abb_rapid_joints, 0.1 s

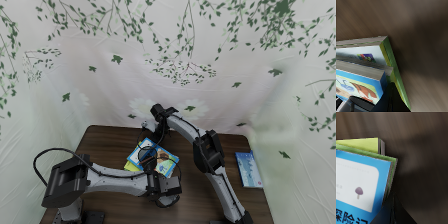R joints 39 141 127 -63 -18 -29, 378 51 52, -3 36 -93, 93 -32 -16, 0. L joints -75 104 65 -46 -28 48, 160 20 47, 48 4 -88, -75 54 -38, 0. Camera -112 -33 826, 68 2 -73, 6 -100 3
T_ROB_R: MoveAbsJ [38.9,141.4,126.6,-62.9,-17.6,-28.5], vmax, fine, tool0;
T_ROB_R: g_MoveTo 0.0;
T_ROB_L: MoveAbsJ [-75.4,103.9,64.9,-45.8,-28.3,47.8], vmax, fine, tool0;
T_ROB_L: g_MoveTo 0.0;

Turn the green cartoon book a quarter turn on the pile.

T_ROB_R: MoveAbsJ [39.9,144.0,130.3,-66.3,-21.9,-34.5], vmax, fine, tool0;
T_ROB_L: MoveAbsJ [-75.4,107.8,68.6,-48.0,-27.3,42.7], vmax, fine, tool0;
